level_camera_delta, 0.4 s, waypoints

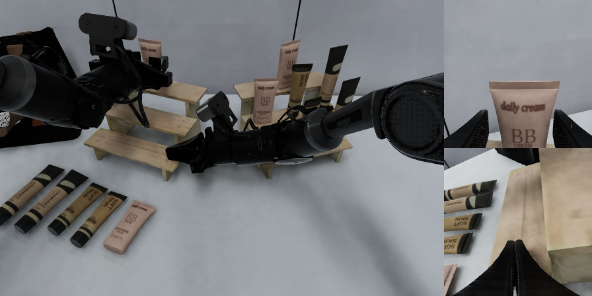R -85 384 405, -94 29 16, 25 31 92, 0. L -131 266 531, 28 16 95, 96 1 -29, 51. Camera 439, 1 68 74, 100 -1 0

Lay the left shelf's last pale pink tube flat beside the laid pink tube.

R503513499499501496500 L503507499497500500460
